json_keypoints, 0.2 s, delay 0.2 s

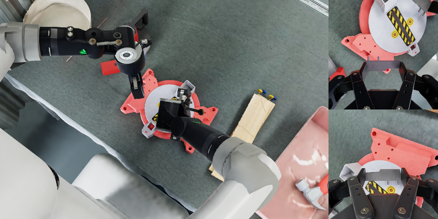R 423 -65 77, 41 -6 -91, -85 -39 -35, 65. L 405 89 108, -11 -20 -97, -72 -66 21, 65. Camera 138 -179 1102, 24 16 -96, 56 -83 0
{"right": {"points": [374.0, -58.1, 186.2, 458.8, -49.0, 91.7, 386.8, -81.7, 61.8]}, "left": {"points": [417.7, 112.8, 225.4, 374.1, 61.2, 117.5, 435.3, 117.6, 99.4]}}

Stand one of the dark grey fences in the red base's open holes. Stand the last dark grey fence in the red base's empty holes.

{"right": {"points": [363.5, -63.1, 181.2, 458.4, -44.0, 99.5, 403.4, -92.3, 64.6]}, "left": {"points": [427.5, 124.5, 242.3, 394.4, 55.6, 141.2, 434.1, 122.3, 115.7]}}
